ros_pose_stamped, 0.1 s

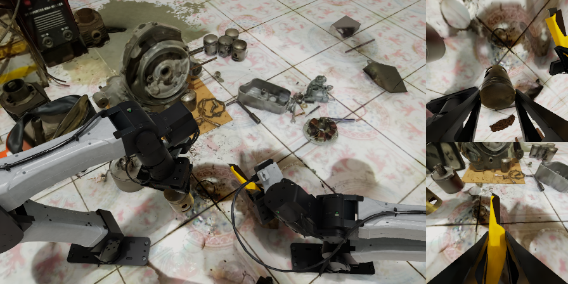R 137 -82 110, 65 50 -57, 59 -80 -2, 27. L 108 110 166, 0 -20 -98, -21 -96 20, 57. Camera -210 10 801, 58 2 -81, 4 -100 0
right_pose: {position: {x: 0.1368, y: -0.0821, z: 0.1098}, orientation: {x: -0.844, y: -0.272, z: -0.435, w: 0.153}}
right_gripper: {position: 0.0274}
left_pose: {position: {x: 0.1082, y: 0.1104, z: 0.1655}, orientation: {x: 0.990, y: -0.103, z: 0.010, w: 0.100}}
left_gripper: {position: 0.0567}

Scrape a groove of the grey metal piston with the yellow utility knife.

right_pose: {position: {x: 0.2036, y: -0.1240, z: 0.0825}, orientation: {x: -0.889, y: -0.089, z: -0.447, w: 0.041}}
right_gripper: {position: 0.0000}
left_pose: {position: {x: 0.1451, y: 0.1105, z: 0.1666}, orientation: {x: 0.938, y: -0.334, z: -0.019, w: 0.085}}
left_gripper: {position: 0.0157}
